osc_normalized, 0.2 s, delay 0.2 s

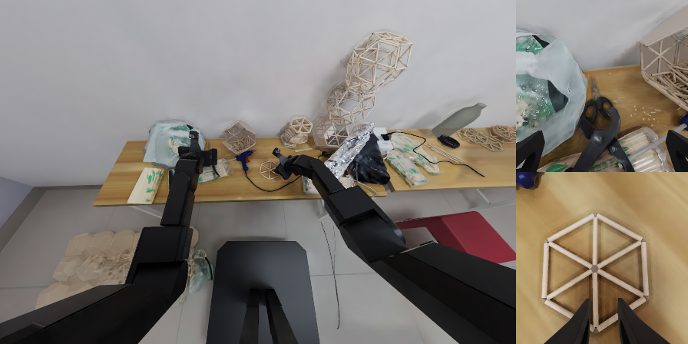R 591 -73 35, 36 45 -82, 78 -62 0, 22. L 617 268 157, 85 7 -51, 1 -99 -13, 99. Base. Camera 217 24 659, 50 0 -87, 0 -100 0

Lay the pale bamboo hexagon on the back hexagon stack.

[-0.004, 0.010, -0.010, -0.007, 0.001, 0.004, 0.55, 0.000, 0.000, 0.000, 0.000, 0.000, 0.000, -0.98, 0.000, 0.000, 0.000]
